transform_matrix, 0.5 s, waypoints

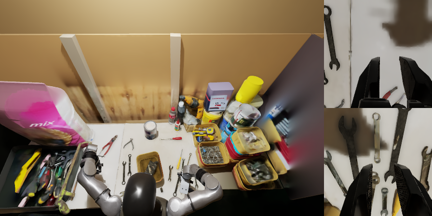R 171 -214 75, -9 3 -100, 21 98 1, 23. L 206 336 132, -18 -4 -98, -18 98 -1, 22. Camera -50 -61 1051, 66 0 -75, 3 -100 2
right matrix: -0.973 0.215 -0.087 0.171 0.213 0.977 0.030 -0.214 0.092 0.011 -0.996 0.075; gripper: 0.023
left matrix: -0.968 -0.178 -0.176 0.206 -0.174 0.984 -0.039 0.336 0.180 -0.007 -0.984 0.132; gripper: 0.022

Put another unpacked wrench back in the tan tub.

right matrix: -0.970 0.218 -0.106 0.165 0.217 0.976 0.018 -0.218 0.108 -0.005 -0.994 0.071
left gripper: 0.021
